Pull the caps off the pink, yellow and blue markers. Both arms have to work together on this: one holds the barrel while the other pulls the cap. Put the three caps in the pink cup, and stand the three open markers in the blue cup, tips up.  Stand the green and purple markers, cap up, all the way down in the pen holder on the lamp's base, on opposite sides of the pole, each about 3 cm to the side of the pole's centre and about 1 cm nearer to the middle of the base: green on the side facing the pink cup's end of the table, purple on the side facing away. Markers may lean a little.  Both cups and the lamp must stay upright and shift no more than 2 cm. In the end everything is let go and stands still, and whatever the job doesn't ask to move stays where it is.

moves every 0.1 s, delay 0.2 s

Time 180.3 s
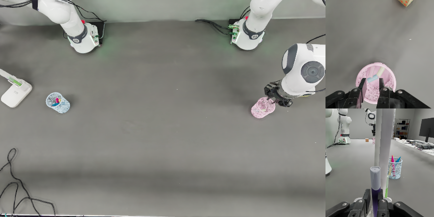C570 R267727392595524478479495402015e290648438 L628730343512598513570501428023e628597434

R504498503
R503499501
hold
hold
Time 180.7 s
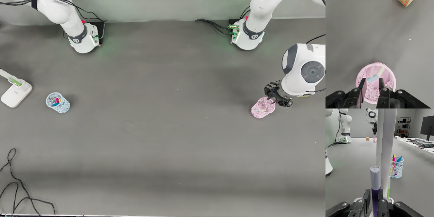C570 R268727392594525479479496402015e291646440 L628730343512598513570501428023e628597434

R499502500
R499502500
R498502500
R498502500
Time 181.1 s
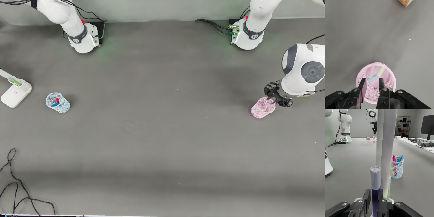C570 R269726392594526479479497402015e291645440 L628730343512598513570501428023e628597434

R498501500
R498501500
R498501500
R498501500
R498501500
R498501500
R498501500
R498501500
R499501500
R499504500
R500506500
R500506500
R500508500
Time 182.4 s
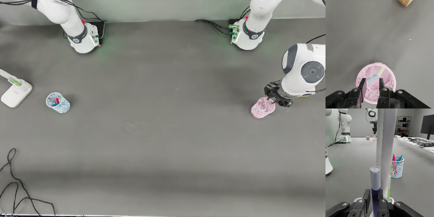C570 R268727392594526479479496402015e291646440 L628730343512598513570501428023e628597434

R500509499501500501490e497502508
R500508499e497500510
R501508498501500502490
R501507498
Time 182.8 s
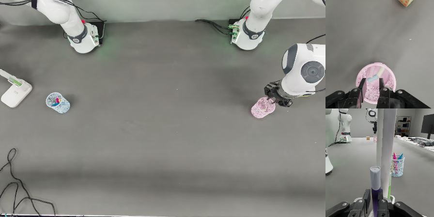C570 R268730392594526480480497402015e290647441 L628730343512598513570501428023e628597434

R502506499
R504507498501500502490
R504509497e499496509
R505508497e499496510
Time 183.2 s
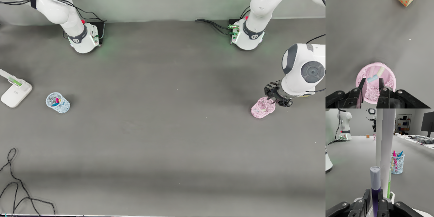C570 R268732392594527479479497402015e289648443 L628730343512598513570501428023e628597434

R506508497501501502490
R506508499
R507507500
R508507499502500501490
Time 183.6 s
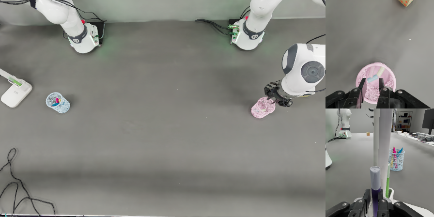C570 R267734392593529480480497402015e289648444 L628730343512598513570501428023e628597434

R508508499502500502490
R508507498e500495510
R508508499e499497511
R507508499
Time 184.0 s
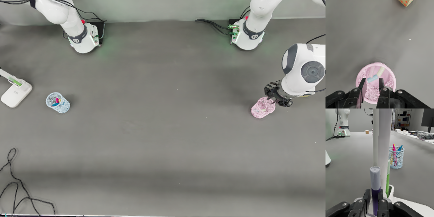C570 R268737392593531480479498402015e289648444 L628730343512598513570501428023e628597434

R506505500
R506504500
R507502499
R506501498
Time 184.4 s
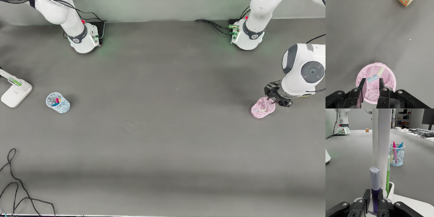C570 R268739392593532480479498402015e288649446 L628730343512598513570501428023e628597434

R506500499
R504499500
R503498501
R501497502
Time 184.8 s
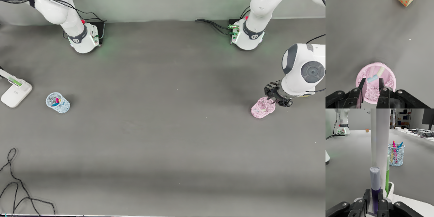C570 R269740391593532480479499402015e288649446 L628730343512598513570501428023e628597434

R500497502
R500497502
R500497501
R501498500
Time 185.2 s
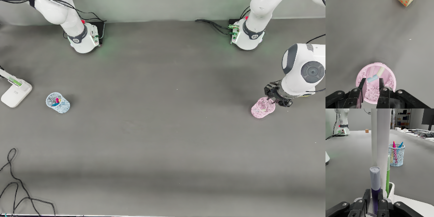C570 R269740391593531480479499402015e288649447 L628730343512598513570501428023e628597434

hold
hold
hold
hold
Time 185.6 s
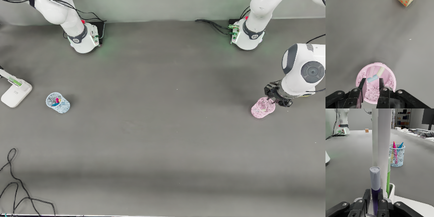C570 R269739391593532480479499402015e288648447 L628730343512598513570501428023e628597434

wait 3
R499505499
R499508499
R500508500
R500507500
R500506500500499500514
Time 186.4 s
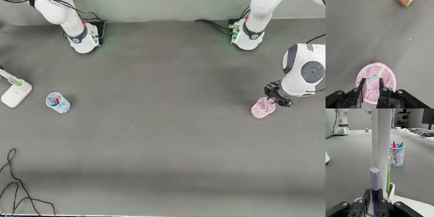C570 R269739391592532480479499402015e288648447 L628730343512598513570501428023e628597434

R499506500500499500511
R499505499500499500511
R499505499
R499505499
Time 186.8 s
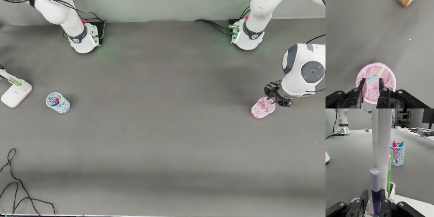C570 R270740392592532480479499402024e288648447 L628730343512598513570501428023e628597434

R499505499
R498503500
R497502500
R496500500
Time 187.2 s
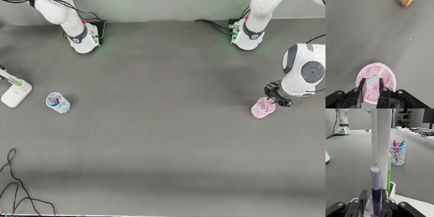C570 R270741391593532480479500402026e288648447 L628730343512598513570501428023e628597434

R497499501
R498499501
hold
hold
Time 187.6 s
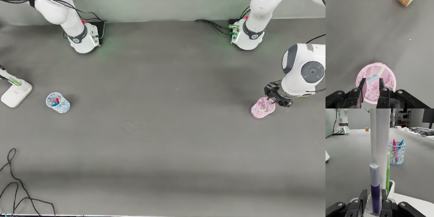C570 R269741391592533480479499402026e288649447 L628730343512598513570501428023e628597434

R494494503
R487490504
R479486505e494514507
R475485505e493518508
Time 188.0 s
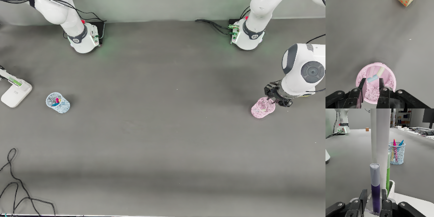C570 R269741391593532480480499402026e288649446 L628730343512598513570501428023e628597434

R473484504
R473484503500503498500
R480488501500503498500
R487493500500503498500
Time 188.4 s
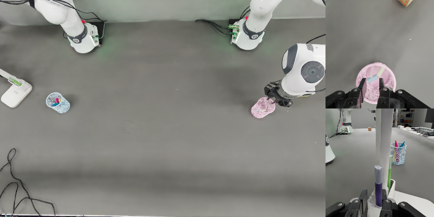C570 R262736394593534482482499402026e287652447 L628730343512598513570501428023e628597434

R494497498500502498500
R497497497
R499497497
R499496498
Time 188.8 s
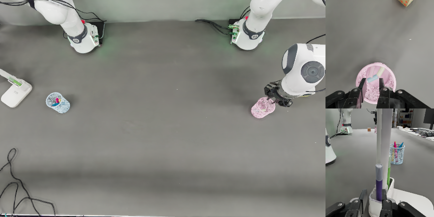C570 R259735394593533482481499402026e286656447 L628730343512598513570501428023e628597434

R499497500
R499498501
hold
hold
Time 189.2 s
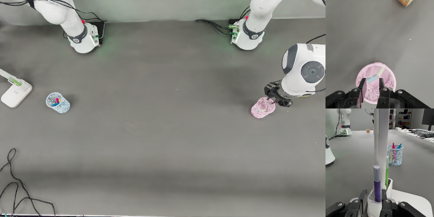C570 R258734394593532480480499402026e285657448 L628730343512598513570501428023e628597434

hold
hold
hold
hold
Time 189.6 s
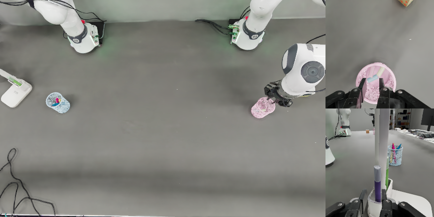C570 R258734394593532480479499402026e285657449 L628730343512598513570501428023e628597434

hold
hold
hold
hold
